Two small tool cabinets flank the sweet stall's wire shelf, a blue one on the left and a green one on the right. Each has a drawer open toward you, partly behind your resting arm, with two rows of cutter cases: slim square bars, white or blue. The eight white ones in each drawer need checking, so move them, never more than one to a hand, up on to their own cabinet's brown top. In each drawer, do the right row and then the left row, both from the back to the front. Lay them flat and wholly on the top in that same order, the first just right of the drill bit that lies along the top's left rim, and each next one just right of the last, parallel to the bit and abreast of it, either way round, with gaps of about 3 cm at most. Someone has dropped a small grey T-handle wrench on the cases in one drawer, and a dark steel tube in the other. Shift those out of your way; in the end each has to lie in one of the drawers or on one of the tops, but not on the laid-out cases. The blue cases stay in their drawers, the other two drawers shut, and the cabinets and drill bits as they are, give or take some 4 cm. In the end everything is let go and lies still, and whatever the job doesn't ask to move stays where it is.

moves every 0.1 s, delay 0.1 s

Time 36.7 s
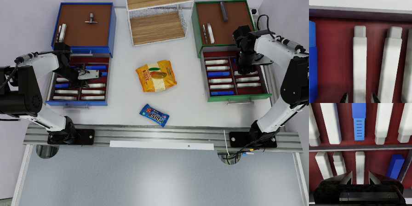C569 R606706369530595505495496600031 L417716356531595506506504400026

R499507503499500500500 L500509501
R498507503 L500509500497500500500
R498508503499500500500 L500509501
R498505504 L500506500
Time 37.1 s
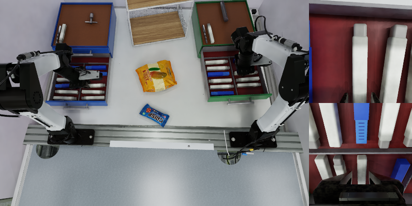C569 R606709369531595502495499600031 L417718355531595503506502400026

R498502504 L500503501
R498500505
R498498505
R498498505
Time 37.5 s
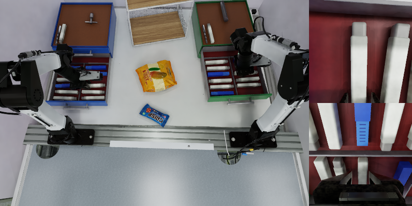C569 R606710368531595501495501600031 L417720355531595502506501400026

R498498505
R498498505
R498498504
R498498504
R499498503
R499498502
